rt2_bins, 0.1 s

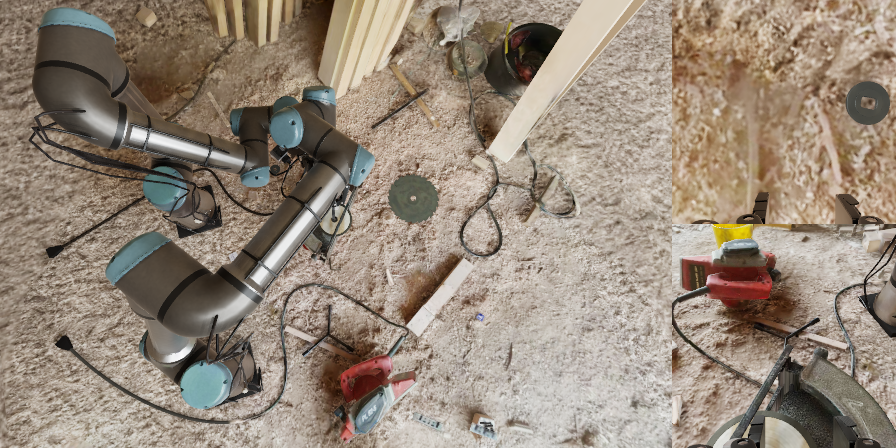R 413 49 267, -20 -68 -70, -96 29 0, 48. L 400 321 51, -1 0 -100, -50 87 0, 46. Camera 370 -195 1172, 7 22 -97, 95 -30 0

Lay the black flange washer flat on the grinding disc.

0 128 128 128 128 128 128 116 128 128 128 128 128 128 121
